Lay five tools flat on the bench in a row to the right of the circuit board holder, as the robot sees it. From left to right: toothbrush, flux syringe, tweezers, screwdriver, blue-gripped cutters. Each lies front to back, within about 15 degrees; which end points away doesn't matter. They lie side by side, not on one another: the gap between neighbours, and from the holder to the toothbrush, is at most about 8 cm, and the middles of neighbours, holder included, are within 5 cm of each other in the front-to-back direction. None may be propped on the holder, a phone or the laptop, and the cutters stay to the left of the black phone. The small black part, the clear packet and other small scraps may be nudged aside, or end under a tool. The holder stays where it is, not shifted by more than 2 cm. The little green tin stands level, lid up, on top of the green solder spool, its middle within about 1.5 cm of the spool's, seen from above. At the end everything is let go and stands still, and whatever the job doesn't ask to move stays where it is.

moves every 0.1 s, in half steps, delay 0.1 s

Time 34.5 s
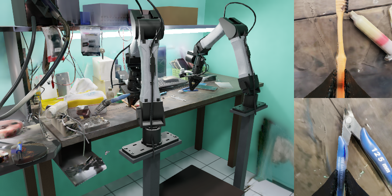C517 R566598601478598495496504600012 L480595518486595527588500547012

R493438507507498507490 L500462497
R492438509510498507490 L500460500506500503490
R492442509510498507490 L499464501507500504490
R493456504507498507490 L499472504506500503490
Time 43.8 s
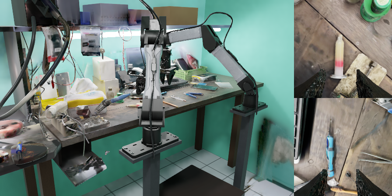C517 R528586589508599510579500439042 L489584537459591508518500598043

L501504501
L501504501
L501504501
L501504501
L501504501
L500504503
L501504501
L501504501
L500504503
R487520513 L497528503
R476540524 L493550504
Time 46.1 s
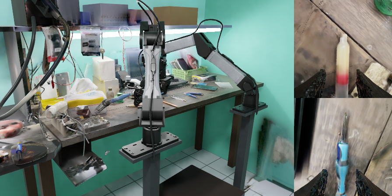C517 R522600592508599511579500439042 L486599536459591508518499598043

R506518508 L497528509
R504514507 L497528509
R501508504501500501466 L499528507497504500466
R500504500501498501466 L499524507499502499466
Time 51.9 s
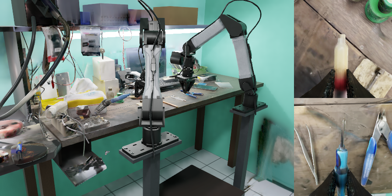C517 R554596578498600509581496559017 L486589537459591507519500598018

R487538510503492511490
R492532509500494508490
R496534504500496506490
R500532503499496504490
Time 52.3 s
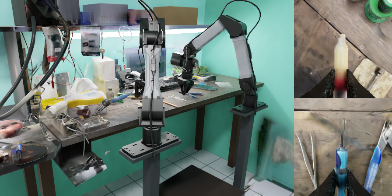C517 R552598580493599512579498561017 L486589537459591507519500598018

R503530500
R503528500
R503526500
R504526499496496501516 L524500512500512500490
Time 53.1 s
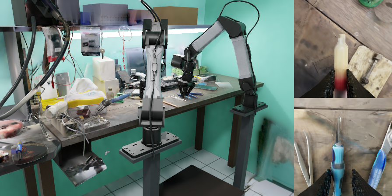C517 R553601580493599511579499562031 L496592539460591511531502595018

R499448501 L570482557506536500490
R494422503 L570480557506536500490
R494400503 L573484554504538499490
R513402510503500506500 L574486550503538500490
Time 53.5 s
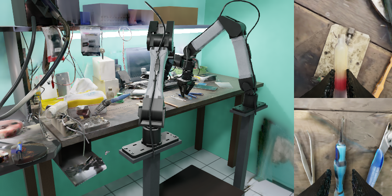C517 R551595580492599511578499562031 L509591547463591520549501587018

R533414515504500507500 L576484551503538500490
R550432518506500506500 L576486551503538500490
R551446516507500504500 L574486550501538499490
R553458512507498504500 L573492548501538499490
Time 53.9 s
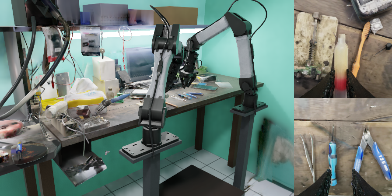C517 R556587585489598514579500561031 L520591553467591526563500578018

R552466509507496504500 L571496547500538500490
R550468512509496506500 L564514540500534500490
R543466516509496508500 L557528536500530500490
R537468516510496510500 L533540526500522500490
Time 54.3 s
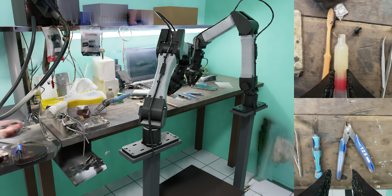C517 R565586587489598516580499561031 L531596558472591530575502566018

R531468519511496511500 L516540527501514499490
R529470519513496513500 L506526528506508497490
R523470522513496513500 L502518524506504497490
R520470522513496513500 L499512518506502497490
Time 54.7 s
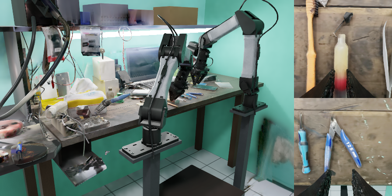C517 R571585589488598518580499560031 L533601560473591531578502563018

R519470521513496513500 L497512514
R517472520514494511500 L496512510
R516470518514496511500 L496512507
R513472518514496511500 L496512504
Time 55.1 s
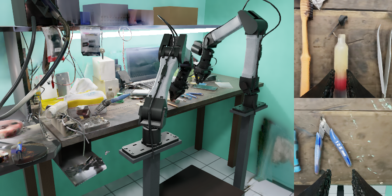C517 R576584592486597520579499561031 L533601561474591533578500563018

R510470518513496513500 L494512503
R509472517513496513500 L494512503499502499516
R509472517513496513500 L496512501497502500516
R502472513513496510500 L499498499497502500513
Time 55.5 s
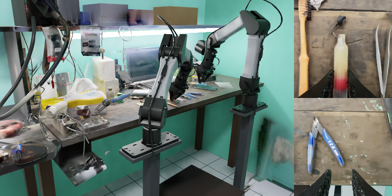C517 R579584594483596522579500561031 L534602561474591533578500562032

R496472510511496508500 L499480499
R490474507509496508500 L500458497
R492474506509498508500 L500442494
R492474506509498508500 L504420493
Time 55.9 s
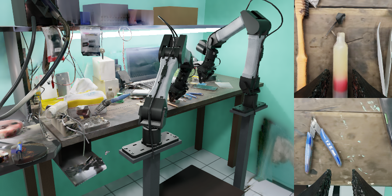C517 R579584594483596522579500562031 L534602561474591532579500562033

R493474507509500508500 L507408487
R494478506507500507500 L508402486
R496486504504500504500 L505412486
R497494503 L508410486
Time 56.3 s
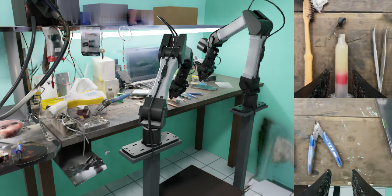C517 R579581595480595525578500562031 L534597561474592530579502562033

L510410484
L511406486507498498500
L511404489508498497500
L510402490510498496500
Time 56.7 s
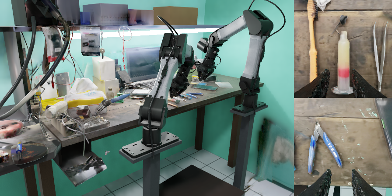C517 R579581595479595525578500562031 L534596559473592528579505561033

L507398493511496497500
L508394494513496496500
L508390494513496496500
L508398494513496496500
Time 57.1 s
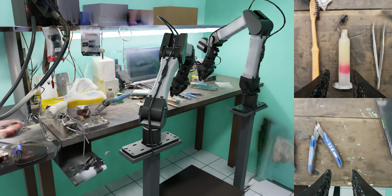C517 R579581595479595525578500562031 L535593559473592528579505561033

L507404493513496496500
L507410493513496496500
L506410494513496496500
L506412494513496496500
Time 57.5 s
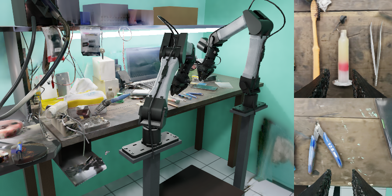C517 R579581595479595525578500562031 L535592558473592528579505561033

L506414494513496496500
L506418497513498496500
L503436500511498497500
L499466501
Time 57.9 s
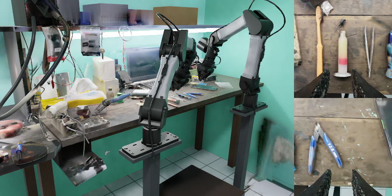C517 R578580595479594526578500562031 L536582558475591533579499562033

L496496499
L494514497
L496516499
L494516500
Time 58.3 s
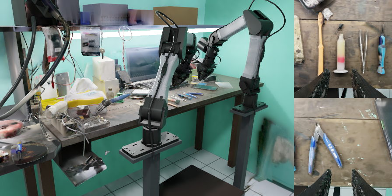C517 R578580595479594526578500562031 L536580558475591534578498562033

L497516500
L497514500
L496514499
L497514500
L497514500
L497514500
L499514499
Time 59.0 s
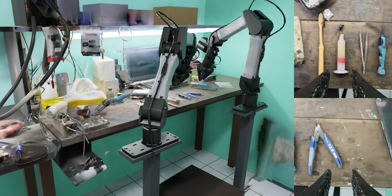C517 R578580595479594526578500562031 L536580558475591534578499562033

L499514499
L499512499
L499510501
L499508501
L500508500
L500506500
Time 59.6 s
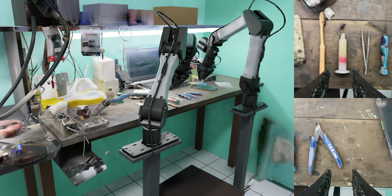C517 R578580595479594526578500562031 L536581557474591533578500562033

L499504501
hold
hold
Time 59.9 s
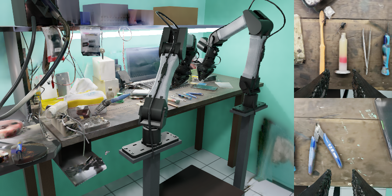C517 R578580595479594526578500562031 L536582557474591532578500562033

done
